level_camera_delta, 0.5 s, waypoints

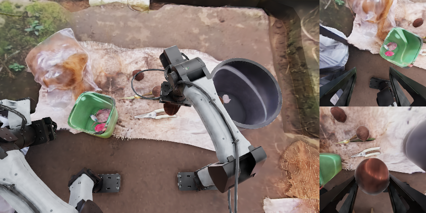R 63 630 262, -6 99 12, 99 8 -11, 61. L -362 584 142, -10 89 44, 97 -1 24, 73. Camera 850, 2 94 35, 100 -2 0

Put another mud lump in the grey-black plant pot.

R633396515532511493460 L500500500500500500499
